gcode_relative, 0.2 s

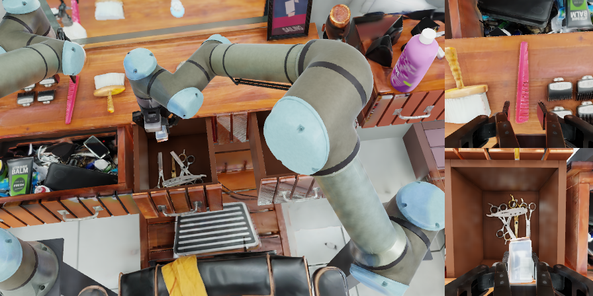R 372 114 233, 0 0 -100, 0 100 0, 34. L 556 389 277, 0 0 -100, 6 100 0, 44. Camera -260 -21 1334, 45 -3 -89, -11 -99 -2

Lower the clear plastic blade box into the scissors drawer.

T1 G91 G1 X0.1 Y-0.4 Z-52.5 A0.0 B0.0 C0.0 S0.0
T2 G91 G1 X0.0 Y0.0 Z0.0 A0.0 B0.0 C0.0 S43.9
